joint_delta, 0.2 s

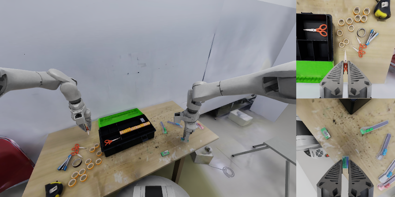R joints 23 -41 -119 -91 41 -50 43, 378 -224 62, 1 0 -100, 98 -20 1, 25. L joints -28 53 124 -58 22 -52 -45, 420 438 121, 10 5 -99, -47 89 0, 15. Base. Camera -120 26 672, 87 0 -50, -1 -100 -1

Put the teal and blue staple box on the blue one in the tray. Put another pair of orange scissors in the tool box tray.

R502499500498501498500496 L500502500498500499497496 B500500500
